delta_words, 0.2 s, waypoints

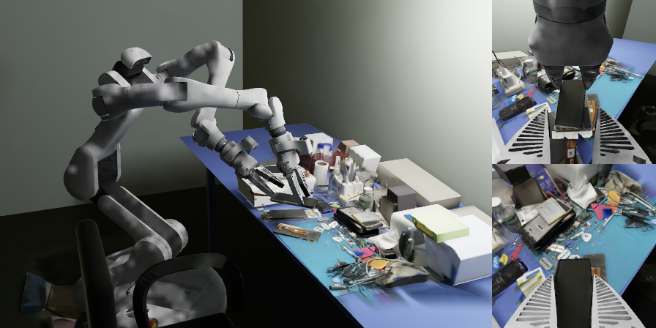R 203 723 1639, 37 91 -16, -41 1 -91, 66. L 108 709 1680, 77 54 -33, -40 0 -92, 85. Camera 841, 0 34 94, 100 0 0

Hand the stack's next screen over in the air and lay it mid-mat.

R right 0 close 8 L right 7 down 9 near 2 tipaway 0 open 1
